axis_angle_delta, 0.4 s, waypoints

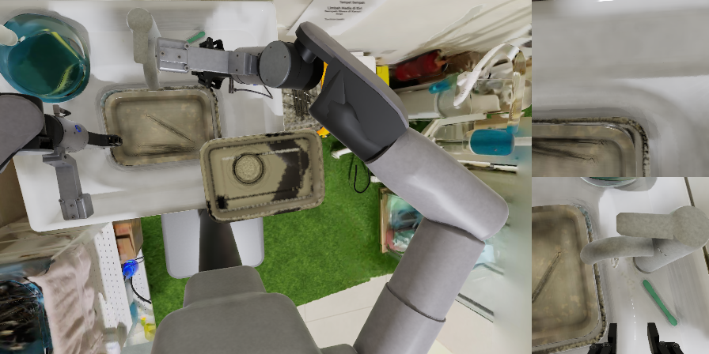R 534 19 132, 20 48 -85, 98 -13 16, 29. L 377 241 16, -14 -12 -98, -4 99 -11, 29. Camera 397 20 738, -17 -21 -96, -4 -97 22

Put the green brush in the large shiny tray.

right position: 6.0 2.1 -3.4; rotation: 0.81 0.14 -0.57 7.0; gripper: 3.0
left position: 0.0 0.0 0.0; rotation: 0.83 -0.37 0.42 0.3; gripper: 3.0
